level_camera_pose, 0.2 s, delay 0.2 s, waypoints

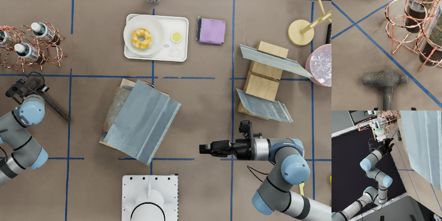R 153 941 -95, -99 16 -1, 16 92 -37, 39. L -544 1185 130, -36 87 33, 69 1 72, 47. Camera 1300, 2 100 4, 100 -2 0
R538735226401516499516592463039 L364796283464587533569501572047

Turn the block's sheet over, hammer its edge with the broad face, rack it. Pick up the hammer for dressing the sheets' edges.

R526753225416548524545588483039 L367797283464587534568500573049
